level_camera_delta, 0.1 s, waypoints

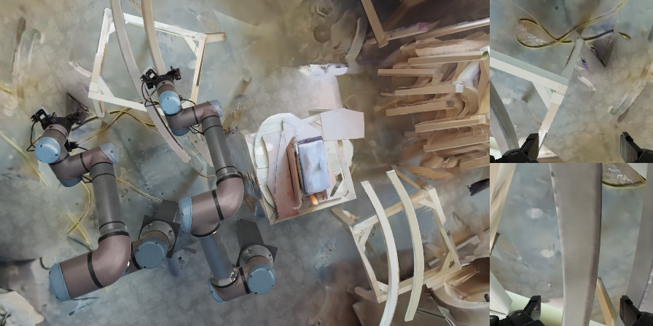R -203 1857 148, -19 87 46, -95 -5 -30, 87. L -545 1681 -24, -6 91 41, -99 0 -16, 88. Camera 2325, 8 99 -13, 100 -8 0

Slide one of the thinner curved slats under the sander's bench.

R553420462500501500501 L500500500501499501500
